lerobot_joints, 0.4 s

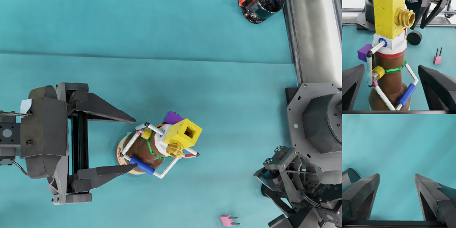R joints 32 -10 37 -14 64 3, -117 -219 110, 19 13 -97, 76 60 23, 36. L joints -9 -5 57 -11 -49 6, -44 48 184, -3 -99 -10, -100 3 1, 57. Camera -114 199 696, 19 -38 -90, -9 -92 37
{"right_j1.pos": 32.3, "right_j2.pos": -10.3, "right_j3.pos": 36.7, "right_j4.pos": -14.5, "right_j5.pos": 64.5, "right_j6.pos": 2.7, "right_grip.pos": 53, "left_j1.pos": -9.3, "left_j2.pos": -5.1, "left_j3.pos": 57.2, "left_j4.pos": -10.8, "left_j5.pos": -49.0, "left_j6.pos": 5.7, "left_grip.pos": 84}

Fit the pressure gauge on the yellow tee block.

{"right_j1.pos": 36.3, "right_j2.pos": -11.7, "right_j3.pos": 47.3, "right_j4.pos": -2.5, "right_j5.pos": 61.5, "right_j6.pos": -25.7, "right_grip.pos": 53, "left_j1.pos": -9.3, "left_j2.pos": -5.1, "left_j3.pos": 57.2, "left_j4.pos": -10.8, "left_j5.pos": -49.0, "left_j6.pos": 5.7, "left_grip.pos": 84}
